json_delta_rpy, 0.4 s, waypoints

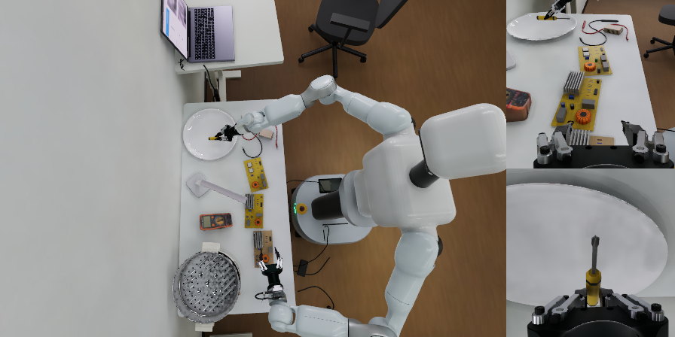R 722 -381 74, 77 0 -64, 0 100 0, 17. L 477 228 161, 6 -81 -58, -100 -8 0, 61. Camera 544 132 1452, -1 -23 -97, -100 6 0

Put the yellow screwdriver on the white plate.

{"right": {"position": {"x": 36.2, "y": -51.9, "z": -27.8}, "rotation": {"roll": -0.1, "pitch": -0.1, "yaw": -10.5}, "grip": 0.03}, "left": {"position": {"x": 0.3, "y": 0.2, "z": 0.2}, "grip": 0.75}}
